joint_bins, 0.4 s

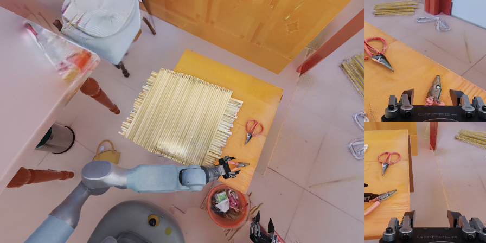R joints 5 -9 -63 127 94 -5 32, 456 -405 154, 79 -5 -62, -6 -100 0, 50. L joints 1 -86 49 -68 -67 30 -18, 612 -251 51, 53 -59 -61, -73 -68 1, 57. Camera 460 -28 958, 23 13 -96, 47 -88 0

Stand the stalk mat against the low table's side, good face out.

128 128 128 128 128 128 128 122 156 161 125 70 113 80 76 143
